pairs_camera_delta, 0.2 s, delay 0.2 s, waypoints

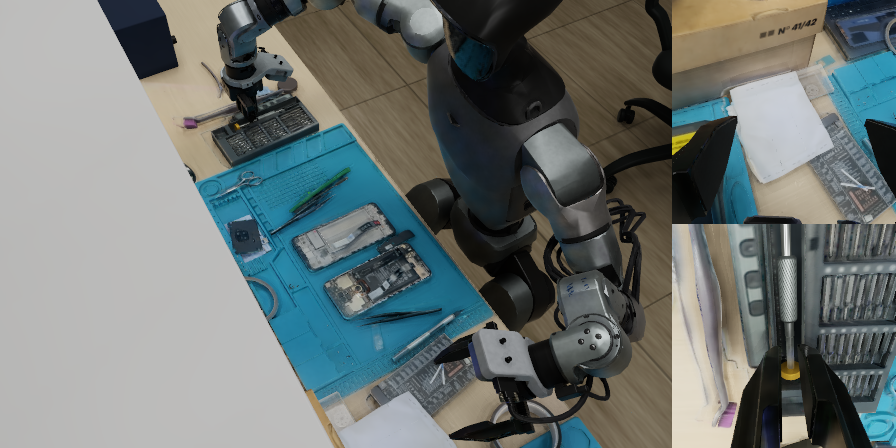R -161 -198 1164, 0 58 81, 49 71 -51, 9. L 130 194 723, -80 40 44, -10 -82 56, 82. Camera 857, 0 -59 -81

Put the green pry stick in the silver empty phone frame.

R: position x=+37 y=+21 z=-38 rotation rx=-0.2 ry=+0.5 rz=-0.4 grip=+12 | L: position x=+0 y=+0 z=+0
